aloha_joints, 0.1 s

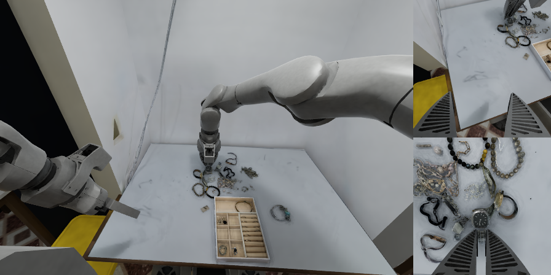R joints 11 7 -140 -41 -3 36 39, 395 12 29, 29 0 -96, -1 100 0, 17. L joints 154 75 -73 -143 -132 65 48, 62 274 145, 38 -14 -91, -35 -94 0, 119. Base. Camera -236 23 577, 85 0 -53, 1 -100 2
[2.682, 1.311, -1.282, -2.501, -2.307, 1.132, 0.830, 0.99, 0.200, 0.130, -2.436, -0.718, -0.045, 0.622, 0.685, 0.14, 0.000, 0.000, 0.000]

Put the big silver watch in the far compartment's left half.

[2.682, 1.311, -1.282, -2.501, -2.307, 1.132, 0.830, 0.99, 0.184, 0.118, -2.387, -0.708, -0.089, 0.633, 0.705, 0.00, 0.000, 0.000, 0.000]
